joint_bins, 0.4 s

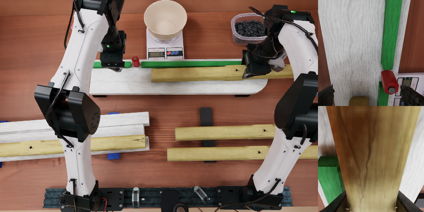R joints -6 129 111 -76 -10 81, 422 -276 90, -3 18 -98, -100 -1 3, 43. L joints -12 132 134 -91 0 -100, 435 163 159, 2 0 -100, 100 -3 2, 68. Camera 62 22 783, 32 1 -95, -1 -100 -2

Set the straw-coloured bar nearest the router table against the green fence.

131 138 147 122 123 137 71 128 129 129 128 128 128 192
